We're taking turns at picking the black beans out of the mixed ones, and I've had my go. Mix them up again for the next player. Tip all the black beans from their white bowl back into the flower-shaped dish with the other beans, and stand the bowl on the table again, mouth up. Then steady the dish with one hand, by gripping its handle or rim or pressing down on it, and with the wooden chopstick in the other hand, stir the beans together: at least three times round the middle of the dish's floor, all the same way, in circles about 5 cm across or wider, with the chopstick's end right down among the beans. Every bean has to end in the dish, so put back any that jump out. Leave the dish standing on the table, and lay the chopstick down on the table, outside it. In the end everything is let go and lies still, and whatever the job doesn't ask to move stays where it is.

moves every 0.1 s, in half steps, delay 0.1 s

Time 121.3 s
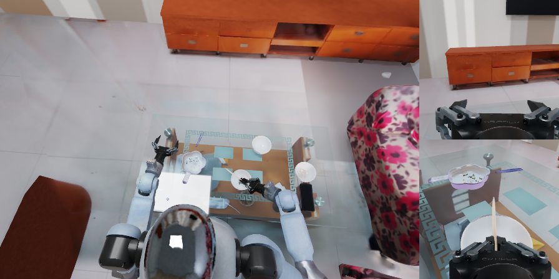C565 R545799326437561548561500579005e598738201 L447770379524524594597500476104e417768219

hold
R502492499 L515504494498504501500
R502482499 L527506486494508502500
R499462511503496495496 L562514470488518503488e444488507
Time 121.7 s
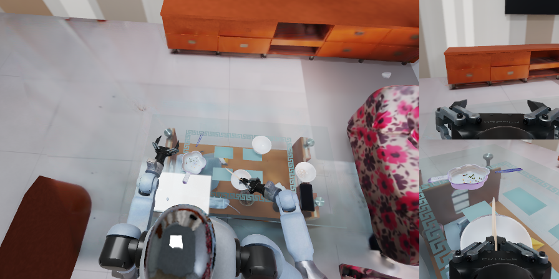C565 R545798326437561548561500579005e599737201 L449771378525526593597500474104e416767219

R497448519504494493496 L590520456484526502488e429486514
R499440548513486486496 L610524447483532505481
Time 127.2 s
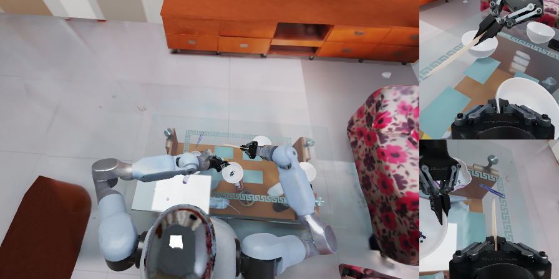C565 R543772365448573544516457589005e609733246 L530787346572565523540487409007e389722307

L397470564525506501494e428436472
L395474562526506503494
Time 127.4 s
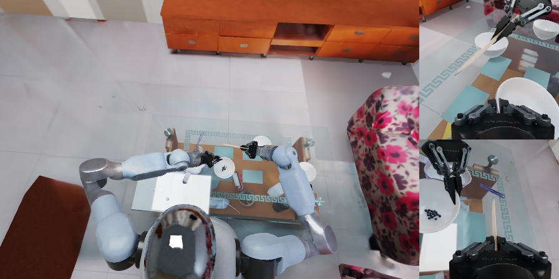C565 R543772365448573544516457589005e609733246 L519784352572564527538496408007e381715304

L395474564526504503494
L395474562525504501494
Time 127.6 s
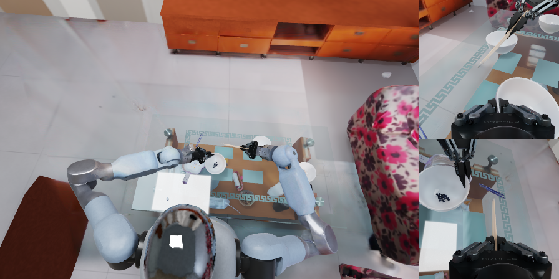C565 R543772365448573544516457589005e609733246 L507783358571562531536505407007e373710300

L394478565526504503494
L397482562524504504494
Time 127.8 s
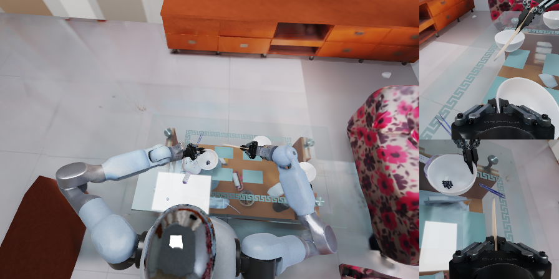C565 R543772365448573544516457589005e609733246 L496781364571560535534514407007e368706295

L406482557521504502494e464490454
L433488544515502502494e478500467
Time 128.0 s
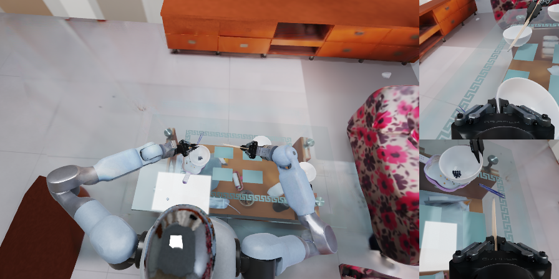C565 R543772365448573544516457589005e609733246 L486780370571559539532522408007e364703291

L459490530510500499494
L489490511506502498494
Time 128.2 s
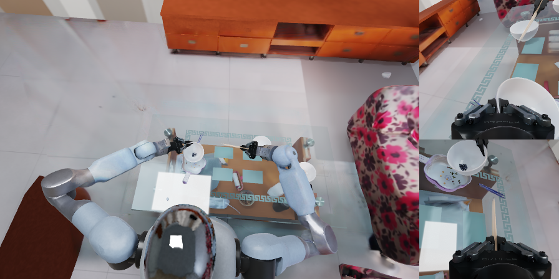C565 R543772365448573544516457589005e609733246 L479780374571557541532527409007e361703288

L498492507
L505490503
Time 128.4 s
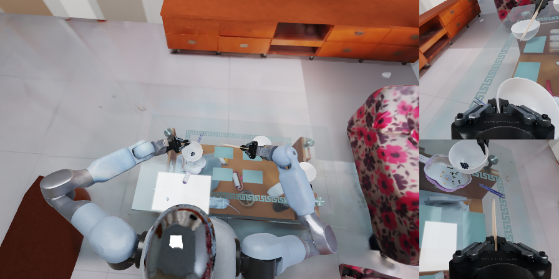C565 R543772365448573544516457589005e609733246 L477780374571557542532528409007e361703287

L505490503
L505490503
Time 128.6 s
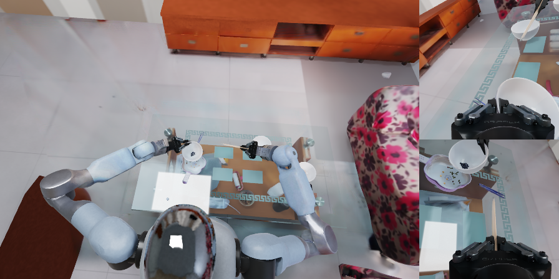C565 R543772365448573544516457589005e609733246 L477780374571557542532528409007e361703287

L505492503
L504496501
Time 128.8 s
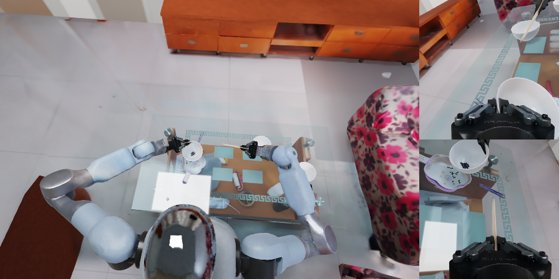C565 R543772365448573544516457589005e609733246 L477779375571557542532528409007e361703287

hold
hold
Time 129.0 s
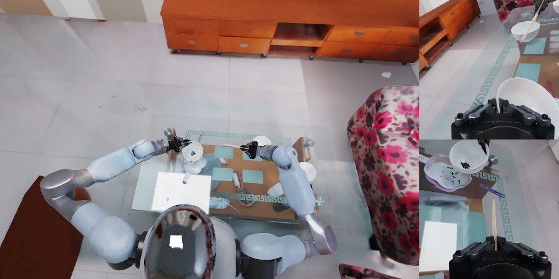C565 R543772365448573544516457589005e609733246 L478779375571557542531528409007e361703287

hold
L501500498504502501494
L501500496509502502494
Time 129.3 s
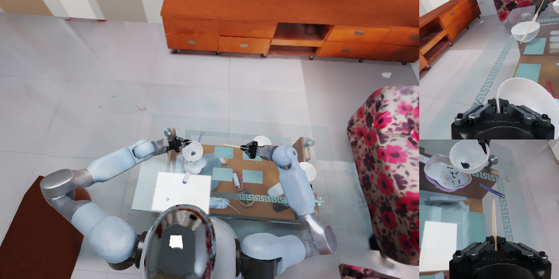C565 R543772365448573544516457589005e609733246 L478779375571556542531529409007e361703287

L501502489515502502494
L503506482522506504494
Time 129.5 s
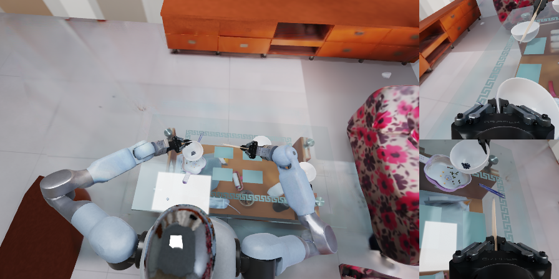C565 R543772365448573544516457589005e609733246 L478779375571555544530533411007e361703287

L506508476525508508494
L506506476529506507494
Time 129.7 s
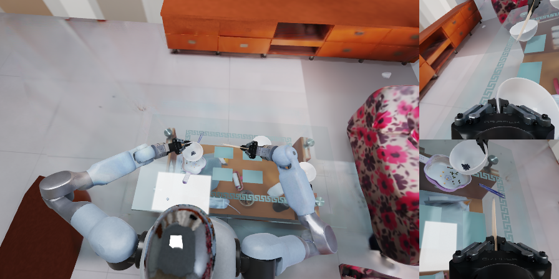C565 R543772365448573544516457589005e609733246 L478779373571552548527542413007e360704285

L508502475530506504494
L507504471529508507494
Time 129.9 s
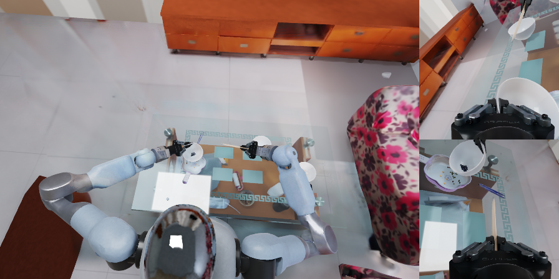C565 R543772365448573544516457589005e609733246 L479779372571549551525550417007e360704284

L507500471529508507494
L507498473529508507494
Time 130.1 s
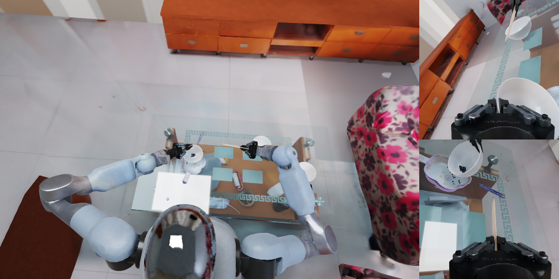C565 R543772365448573544516457589005e609733246 L480779369571544555521562424007e359705283

L506502469529508507494
L506504469528506505494
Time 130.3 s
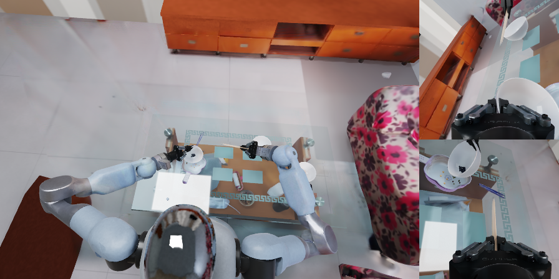C565 R543772365448573544516457589005e609733246 L480778367572539558517571431007e359705282

L505506467528506505494e498520484
L505506467529508507494e498520484
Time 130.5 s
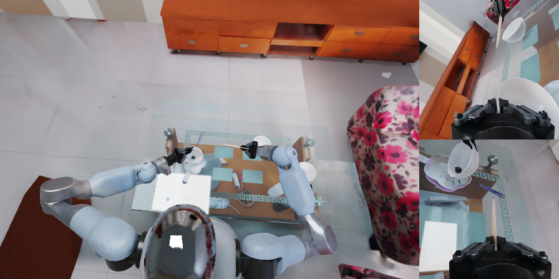C565 R543772365448573544516457589005e609733246 L481778364572533560514578440007e358707281

L504502468529506507494
L504498470531506506494
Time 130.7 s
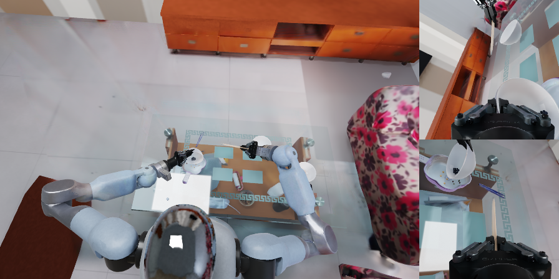C565 R543772365448573544516457589005e609733246 L482778361573528562510585449007e358709279

L505498465528508505494
L503498466529506507494
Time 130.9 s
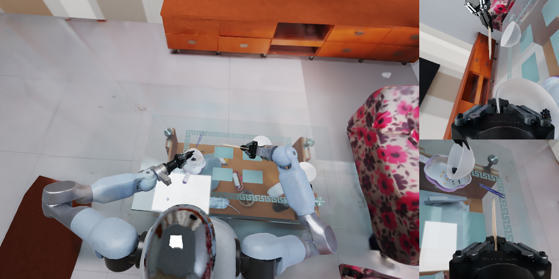C565 R543772365448573544516457589005e609733246 L482777358575522563507591459007e358710279

L500500469529506507494
L503500466529508507494
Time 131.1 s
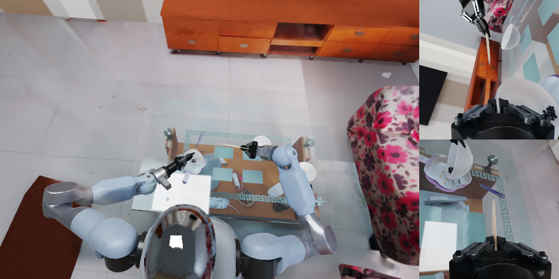C565 R543772365448573544516457589005e609733246 L482777356575518563505594467007e358710278

L500502469529506507494
L500502471526504505494
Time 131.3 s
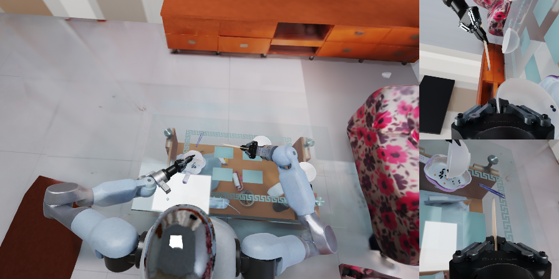C565 R543772365448573544516457589005e609733246 L483776352577512563502598480007e358712278

L498506480518504503494
L498504486509502502494
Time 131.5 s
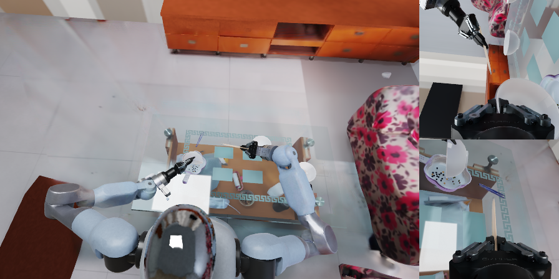C565 R543772365448573544516457589005e609733246 L483776349578508562500599488007e359713278

L498502494
L501500496
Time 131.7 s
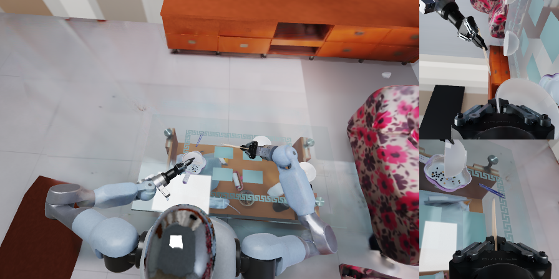C565 R543772365448573544516457589005e609733246 L483777349578507562499600490007e359713278

hold
hold
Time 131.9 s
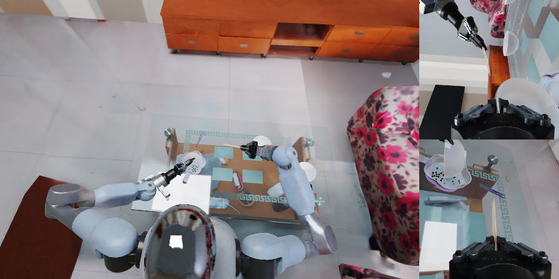C565 R543772365448573544516457589005e609733246 L483777348578507562499600490007e359713278

hold
hold
hold
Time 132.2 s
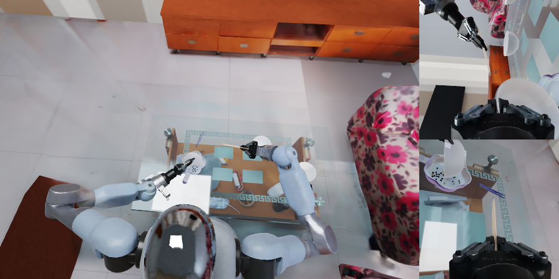C565 R543772365448573544516457589005e609733246 L483777348578507562499600491007e359713278

L504492501496500499494
L509486502491498498494
L519466507480496495494
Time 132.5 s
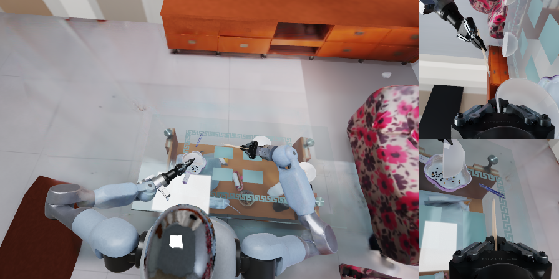C565 R543772365448573544516457589005e609733246 L483777348578508562499599489007e359713277

L528452511469494492494
L541442507464492489494
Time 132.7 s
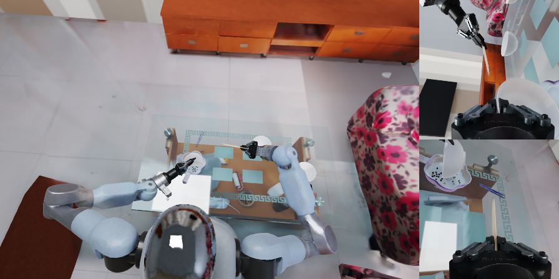C565 R543772365448573544516457589005e609733246 L485775349576514563501597478007e358711277

L551448504462492490494
L560464500462492490494
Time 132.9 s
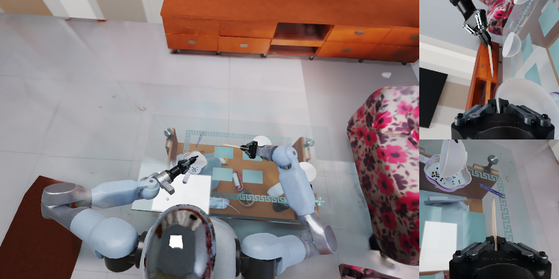C565 R543772365448573544516457589005e609733246 L489771349574521563505593463007e358710278

L566478500461492488494
L571494495459492488494
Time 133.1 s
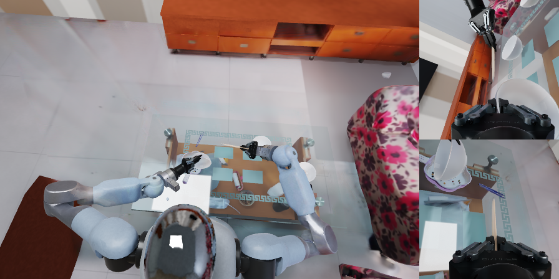C565 R543772365448573544516457589005e609733246 L495769350573528563510586450007e360711281

L570498497460492490494
L571502493460494490495e543546534
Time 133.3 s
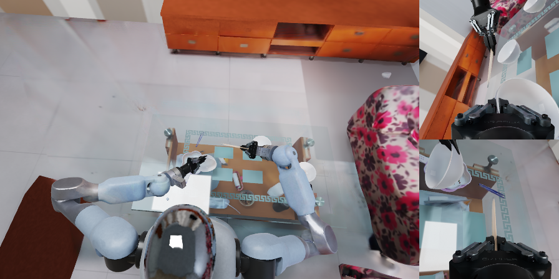C565 R543772365448573544516457589005e609733246 L502770349571536560515576437007e364715285

L571504495460492490495e548550532
L569512493457490489495
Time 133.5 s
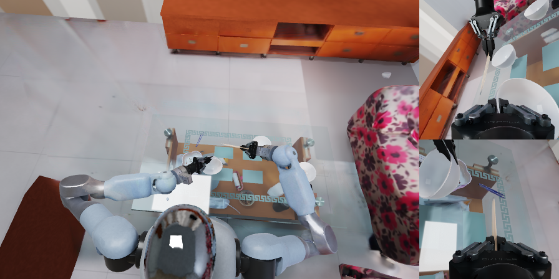C565 R543772365448573544516457589005e609733246 L509771348571543556519565426007e368719289

L569512493459490488495
L566516492460490490495
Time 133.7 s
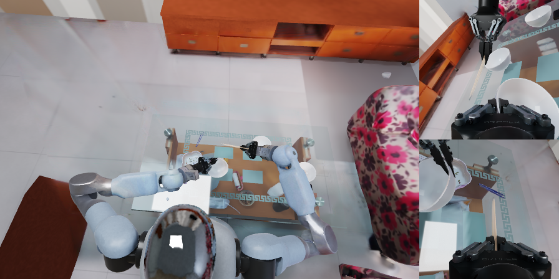C565 R543772365448573544516457589005e609733246 L516772346571549551524551418007e374724292

L568516489458490491495
L566518490458490491495e562526537
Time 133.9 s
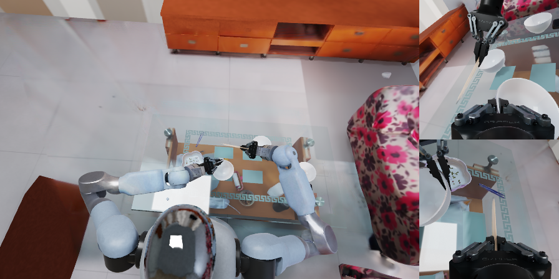C565 R543772365448573544516457589005e609733246 L523775345571554545529537411007e380729295

L568518491460490490495e562518537
L562528493460490492495
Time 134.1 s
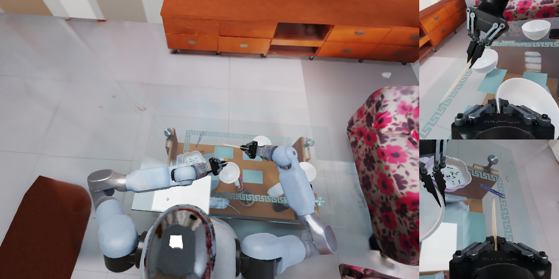C565 R543772365448573544516457589005e609733246 L530777342571559539533521408007e387732298

L559534490458490491495
L549556489458490491495e547520514
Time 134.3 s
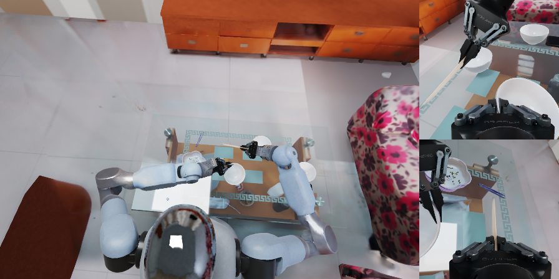C565 R543772365448573544516457589005e609733246 L536779341572561534535510407007e392734301

L544570488458488491495e541512513
L530578496467490495495
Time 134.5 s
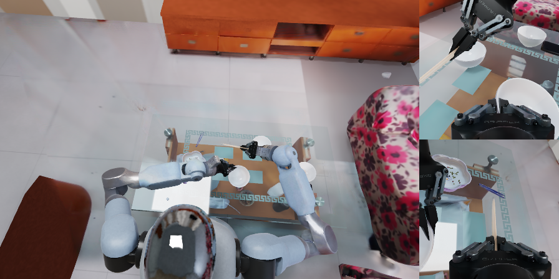C565 R543772365448573544516457589005e609733246 L541784339573563526539493408007e397737301

L524572497476494494495
L509562495485496498495e513496511
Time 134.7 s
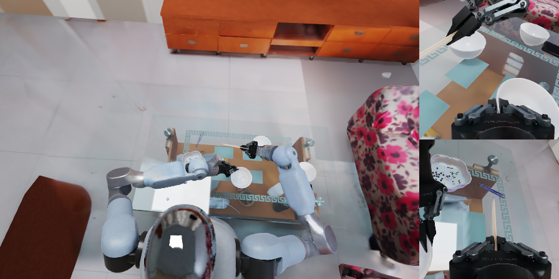C565 R543772365448573544516457589005e609733246 L546793338574564520542479412006e401739302

L504546499494498500495e507484519
L499524504
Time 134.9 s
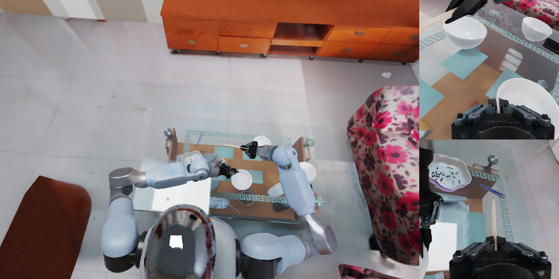C565 R543772365448573544516457589005e609733246 L546799337574565517543474413006e403739303

L501510504
L501506502498500501525
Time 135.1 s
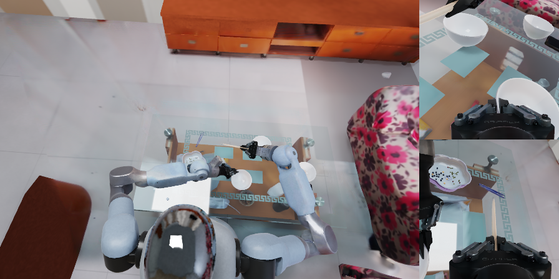C565 R543772365448573544516457589005e609733246 L547801337574565517542474413007e403738304

L499506502498500501525e500474521
L498502501500500500519e500474521
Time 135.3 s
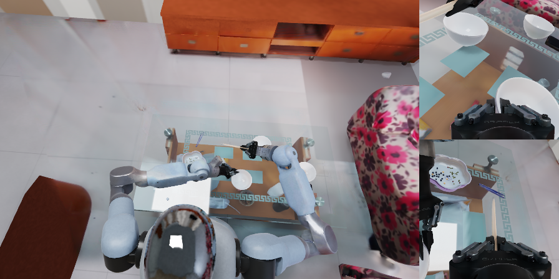C565 R543772365448573544516457589005e609733246 L547801337574565517542474413018e403738304

L496500507502500501505
hold
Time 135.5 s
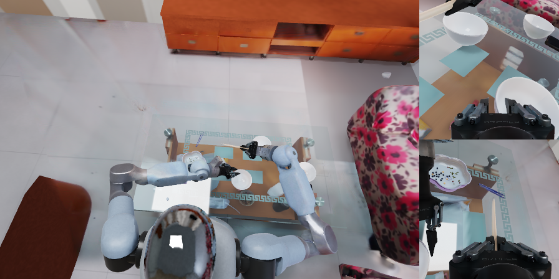C565 R543772365448573544516457589005e609733246 L547801337574565517543474413029e403736306

hold
hold
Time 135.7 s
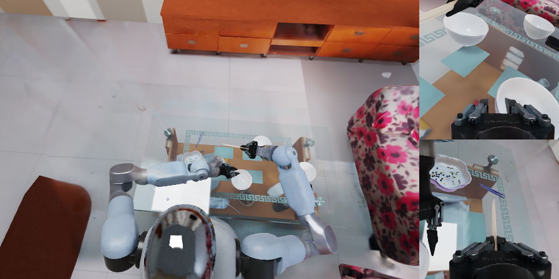C565 R543772365448573544516457589005e609733246 L547801337574565517543474413029e403735306

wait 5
L489490497
L478482494
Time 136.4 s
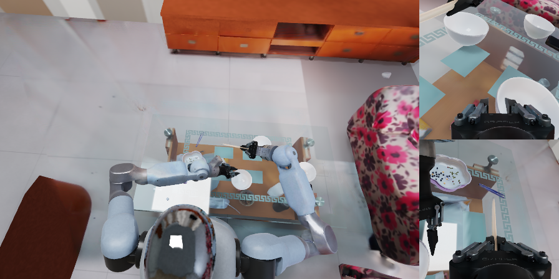C565 R543772365448573544516457589005e609733246 L546801337574565517543474413029e403735306

L449462487499498502500
L427448483499494504500e429454493
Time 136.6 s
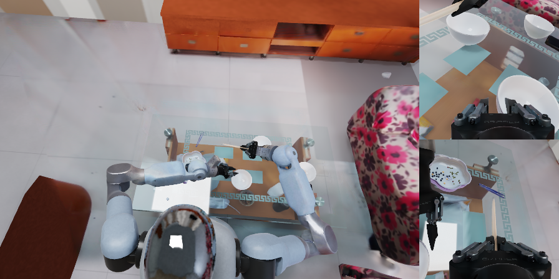C565 R543772365448573544516457589005e609733246 L542799337574566517543474414029e399733306

L405456481497484511508e425452485
L395472473495478518508
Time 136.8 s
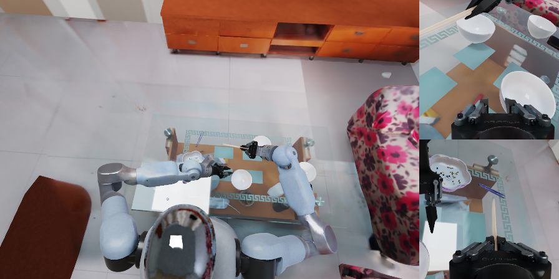C565 R543772365448573544516457589005e609733246 L533795336570568520549474417031e392729304

L389488467491474521513
L386496470490468524509
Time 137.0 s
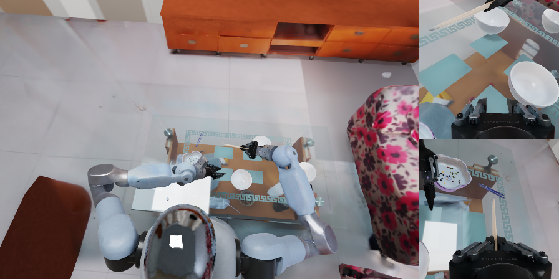C565 R543772365448573544516457589005e609733246 L520794334562574525559477423038e385726301

L383502468490468525513e457472479
L386500470490468525510e463468487
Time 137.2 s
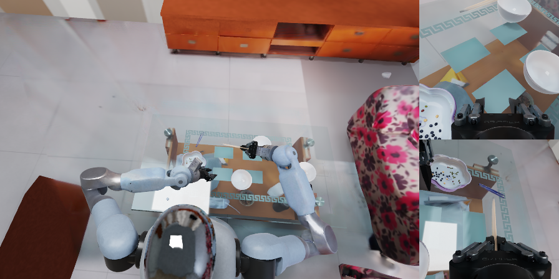C565 R543772365448573544516457589005e609733246 L507794332551581529571480432045e380724298

L383500474491468527512
L385500476490468525508
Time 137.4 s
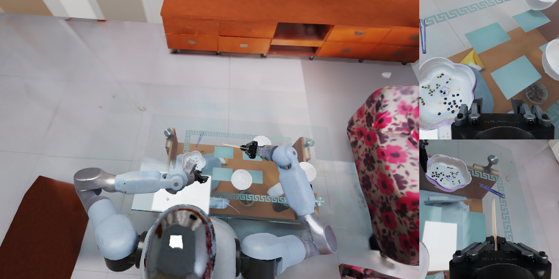C565 R543772365448573544516457589005e609733246 L497795330542585531578484440051e376722297

L395498480492468523506
L401498482494470522500
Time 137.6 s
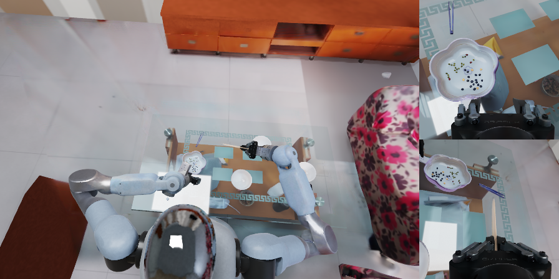C565 R543772365448573544516457589005e609733246 L481796327525591533588492454058e373719294

L432498486496482516500
L460498490496490509500
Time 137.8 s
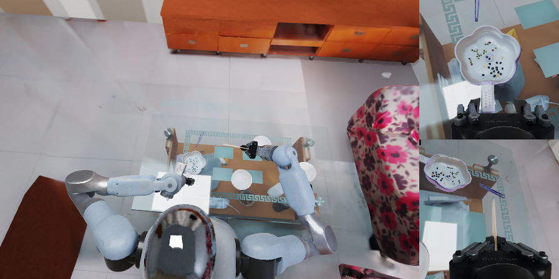C565 R543772365448573544516457589005e609733246 L472796325515593532593498463060e371718293

L482498497499494504500e496482507
Le498484509
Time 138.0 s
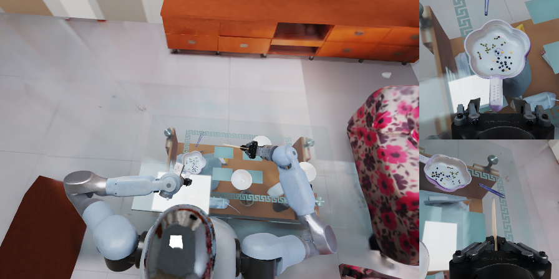C565 R543772365448573544516457589005e609733246 L468796325511594532594500466060e370717293

hold
hold
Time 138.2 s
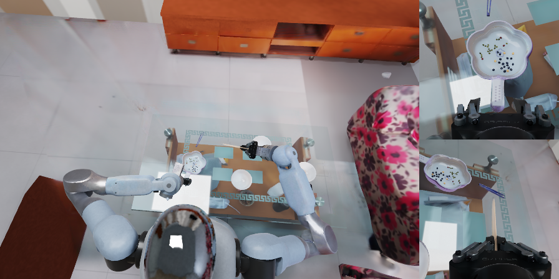C565 R543772365448573544516457589005e609733246 L468796325511594532594501467060e370716294

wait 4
R494502500503496497496 L502508499
R487502499507494494496 L502518501500502500500
